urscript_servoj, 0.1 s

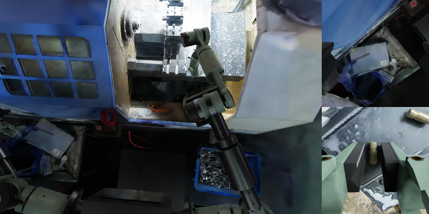R joints 11 100 -95 -27 17 -69 143, 669 -230 338, 4 0 -100, 82 -57 3, 17. L joints -1 34 -83 -120 -137 141 -63, 279 515 583, 23 -5 -97, -63 -77 -10, 75. Camera 196 -113 1340, 23 5 -97, 8 -100 -3
servoj([0.1985, 1.7508, -1.6623, -0.4728, 0.3013, -1.1973, 2.4922]) # right
rq_move(198) # right
servoj([-0.0210, 0.5896, -1.4471, -2.0975, -2.3878, 2.4691, -1.0957]) # left
rq_move(0) # left

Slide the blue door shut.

servoj([0.2067, 1.7482, -1.6630, -0.4709, 0.3020, -1.2067, 2.4929]) # right
rq_move(190) # right
